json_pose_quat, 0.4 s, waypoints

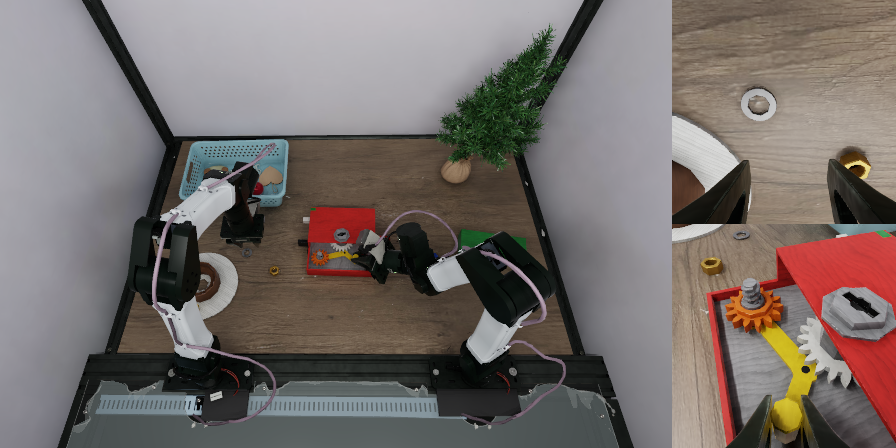R 279 -42 50, 33 82 -47, 93 -37 0, 15. L 315 240 72, -3 1 -100, 2 -100 -1, 41. Camera -168 -8 952, 52 2 -85, 0 -100 -2
{"right": {"position": [0.279, -0.042, 0.050], "rotation": [0.290, -0.709, -0.480, -0.428], "gripper": 0.015}, "left": {"position": [0.315, 0.240, 0.072], "rotation": [0.003, -1.000, -0.009, 0.017], "gripper": 0.041}}

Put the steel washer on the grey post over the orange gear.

{"right": {"gripper": 0.011}, "left": {"position": [0.321, 0.255, 0.045], "rotation": [0.003, -1.000, 0.004, 0.003], "gripper": 0.042}}
